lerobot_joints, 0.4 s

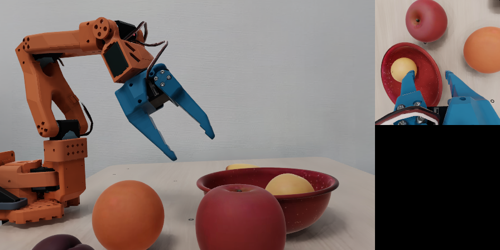R joints 27 -25 28 59 28, 196 -99 104, 41 -21 -89, -91 -2 -42, 42. Camera 225 -461 138, -6 100 -3, 100 6 -5
{"j1.pos": 26.7, "j2.pos": -24.8, "j3.pos": 28.5, "j4.pos": 59.2, "j5.pos": 27.6, "grip.pos": 36}

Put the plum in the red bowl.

{"j1.pos": 43.0, "j2.pos": -12.4, "j3.pos": 13.5, "j4.pos": 68.6, "j5.pos": 48.4, "grip.pos": 52}
